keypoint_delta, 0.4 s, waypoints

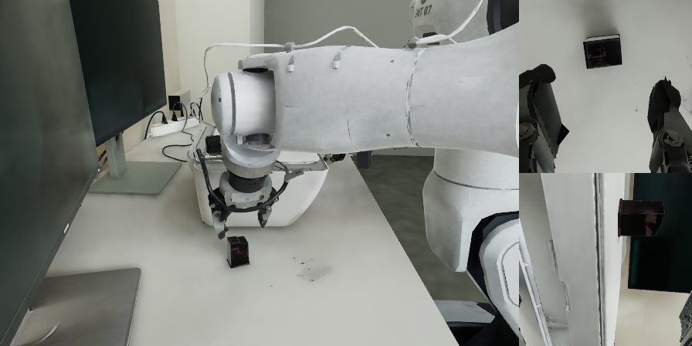R 132 248 862, -96 12 -24, -11 -99 -2, 120. L -29 297 534, -11 90 42, 97 0 26, 63. Camera 393, 0 36 93, 100 -1 0

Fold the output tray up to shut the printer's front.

R485487501499495498501504498 L500500500504500501496500499
